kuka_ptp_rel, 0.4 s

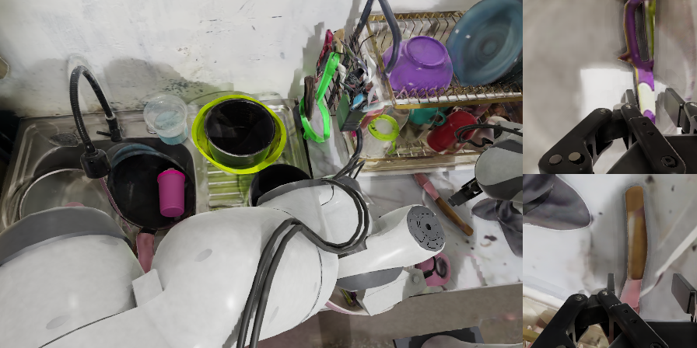R joints 12 -2 -33 -158 -4 157 -44, 366 -522 82, 0 0 -100, -42 91 0, 60. L joints -58 38 -11 -104 17 135 -96, 245 -185 23, 5 13 -99, -26 96 11, 34. Camera 117 53 809, 44 -11 -89, -13 -99 6

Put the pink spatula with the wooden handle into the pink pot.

R: PTP_REL {A1 0.46, A2 1.75, A3 0.18, A4 -0.03, A5 2.28, A6 1.48, A7 -1.87}
R: GRIP(59.7)
L: PTP_REL {A1 0.09, A2 -1.34, A3 -0.35, A4 0.02, A5 -0.49, A6 -1.43, A7 0.32}
L: GRIP(33.9)
